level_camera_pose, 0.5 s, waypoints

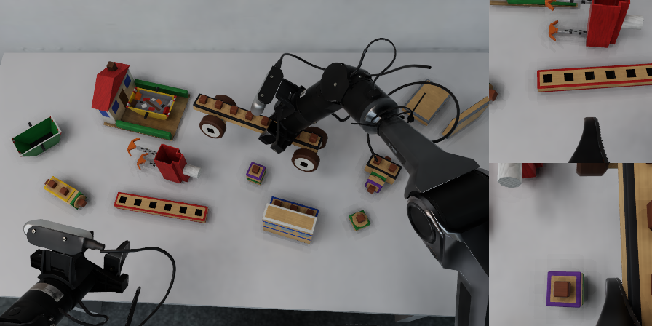R 4 752 410, -56 83 9, 36 14 92, 30. L -256 669 171, 22 68 70, 96 -2 -28, 56. Camera 849, -5 91 41, 100 6 0
R501688353444583509536514592030 L436667293522568570596498472056

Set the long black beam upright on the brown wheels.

R506695359452587515528499596000 L431669294512565575598502482057
